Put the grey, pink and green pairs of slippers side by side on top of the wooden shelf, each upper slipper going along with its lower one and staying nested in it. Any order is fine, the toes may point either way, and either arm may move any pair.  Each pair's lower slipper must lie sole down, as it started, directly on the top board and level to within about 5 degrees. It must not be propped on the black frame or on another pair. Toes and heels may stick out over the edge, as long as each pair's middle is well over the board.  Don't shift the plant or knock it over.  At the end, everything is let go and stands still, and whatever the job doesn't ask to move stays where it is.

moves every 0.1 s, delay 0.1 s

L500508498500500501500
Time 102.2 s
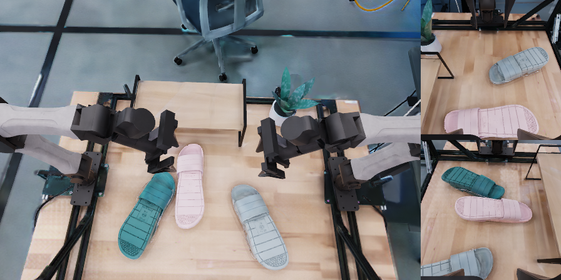C565 R536696322427568498498500600073 L477692324576564496496498400074

L499516495499500503500
L498530491499499505500
L496545487498499508500
L495542489498499508500
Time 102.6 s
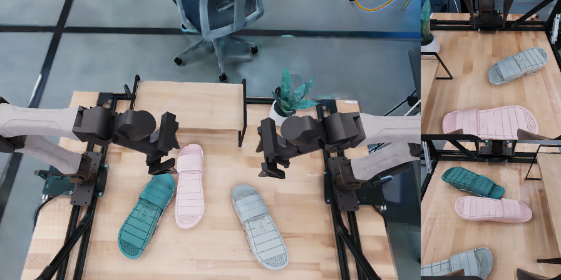C565 R536696322427568498498500600073 L477697322575566495495498400074

L496542490498498508500
L499542490498497507500
L499546488498497508500
L497552488498497509500
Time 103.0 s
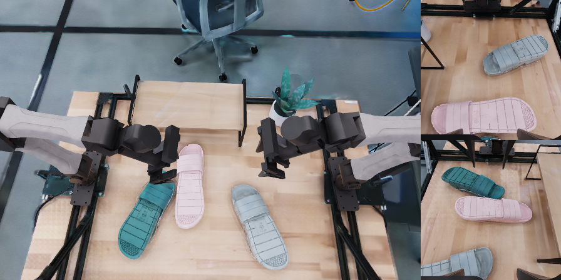C565 R536696322427568498498500600073 L476707318571570494496496400074

L497551488498497509500
L497547489498497508500
L498534492499497506500
L498529493499497505500
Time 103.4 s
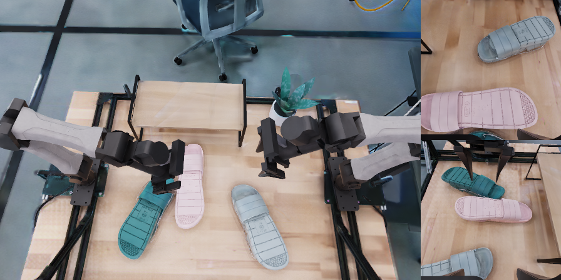C565 R536696322427568498498500600073 L475720315565576494497494400074

L498526494499497504500
L497529494499498505500
L494530496500498506500
L494527497500498505500
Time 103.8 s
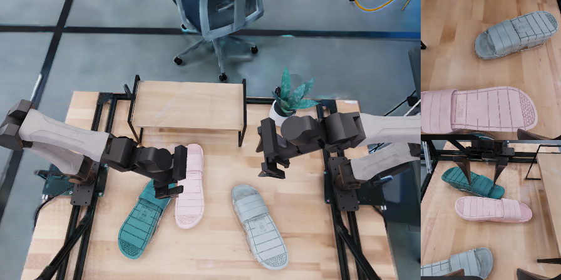C565 R536696322427568498498500600073 L476724313564576493498493400074

L494523497500498505500
L495522497500499505500
L495522497500499505500
L493523497500499505500
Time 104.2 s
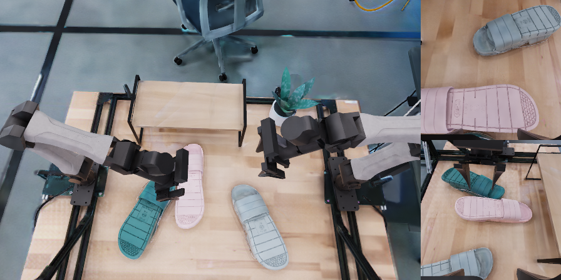C565 R536696322427568498498500600073 L476727312563577493499492400074

L492522497500499505500
L492518498500499505500
L493516499500499504500
L493514500501499504500
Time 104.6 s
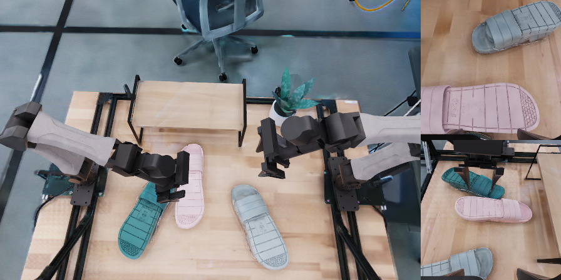C565 R536696322427568498498500600073 L476729311563578493499492400074

L493514500501499504500
L492514500501499504500
L492514500501499505500
L493513501501499504500
